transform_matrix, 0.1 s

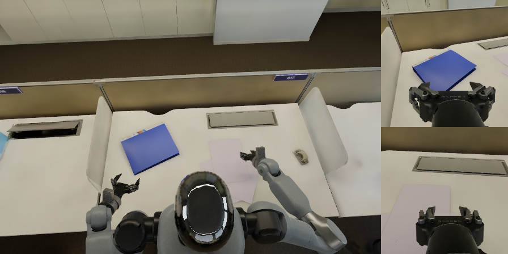R 463 -332 91, 66 9 -75, 11 -99 -2, 63. L 308 333 199, 80 -23 -55, -28 -96 -1, 102. Camera -108 33 1344, 52 -2 -85, -5 -100 0
right matrix: 0.742 0.112 0.661 0.463 0.073 -0.994 0.087 -0.332 0.666 -0.017 -0.745 0.091; gripper: 0.063
left matrix: 0.523 -0.284 0.804 0.308 -0.160 -0.959 -0.235 0.333 0.837 -0.006 -0.547 0.199; gripper: 0.102

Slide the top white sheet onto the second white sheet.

right matrix: 0.769 0.096 0.632 0.490 0.075 -0.995 0.060 -0.333 0.635 0.001 -0.772 0.076; gripper: 0.052
